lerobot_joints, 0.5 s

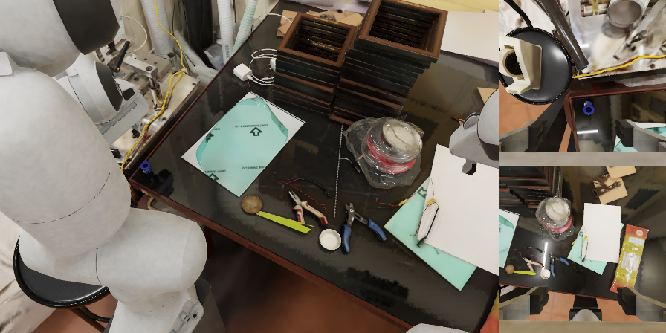R joints 0 -39 -1 -158 1 120 45, 333 -258 318, 1 2 -100, -1 -100 -2, 78. L joints 13 2 28 -156 -11 147 20, 276 494 114, -7 -18 -98, 97 -25 -2, 78. Camera -98 22 833, 50 19 -85, 35 -94 0
{"right_j1.pos": 0.2, "right_j2.pos": -38.5, "right_j3.pos": -0.5, "right_j4.pos": -158.1, "right_j5.pos": 1.0, "right_j6.pos": 120.3, "right_j7.pos": 45.1, "right_grip.pos": 99, "left_j1.pos": 12.9, "left_j2.pos": 1.6, "left_j3.pos": 28.2, "left_j4.pos": -156.4, "left_j5.pos": -11.1, "left_j6.pos": 147.3, "left_j7.pos": 20.4, "left_grip.pos": 99}

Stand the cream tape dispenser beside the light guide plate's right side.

{"right_j1.pos": 0.2, "right_j2.pos": -38.5, "right_j3.pos": -0.5, "right_j4.pos": -158.1, "right_j5.pos": 1.0, "right_j6.pos": 120.3, "right_j7.pos": 45.1, "right_grip.pos": 99, "left_j1.pos": 18.9, "left_j2.pos": 0.8, "left_j3.pos": 33.9, "left_j4.pos": -158.0, "left_j5.pos": -9.2, "left_j6.pos": 146.6, "left_j7.pos": 32.0, "left_grip.pos": 100}
